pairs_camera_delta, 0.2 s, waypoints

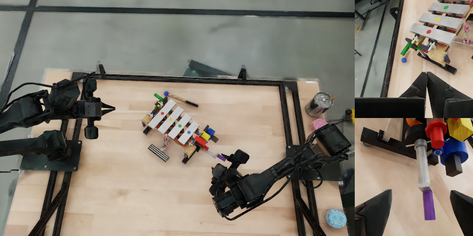R 152 163 1007, -35 -40 85, 54 -83 -16, 56. L -219 -31 919, 74 -4 68, 2 100 5, 0. Camera 1070, 2 -42 -91

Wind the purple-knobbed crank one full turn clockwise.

R: position x=+9 y=+3 z=-8 rotation rx=-0.6 ry=+0.4 rz=-0.2 grip=+9 | L: position x=+0 y=+0 z=+0 rotation rx=+0.0 ry=+0.1 rz=+0.1
